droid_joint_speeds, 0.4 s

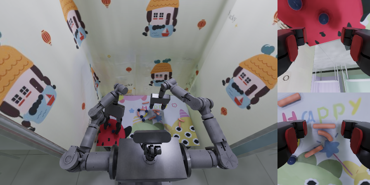R joints 14 101 118 33 -32 64 35, 574 -159 76, 21 -2 -98, -13 -99 0, 106. L joints -1 97 -11 -36 -93 126 -23, 324 311 82, -46 20 -87, -44 -90 3, 106. Camera -124 56 1162, 65 -1 -76, -2 -100 0

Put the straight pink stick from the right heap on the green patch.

[-0.31, 0.02, 0.00, -0.13, -0.13, -0.17, 0.02, 0.00, 0.00, 0.00, 0.00, 0.00, 0.00, 0.00, 0.00, 0.00]
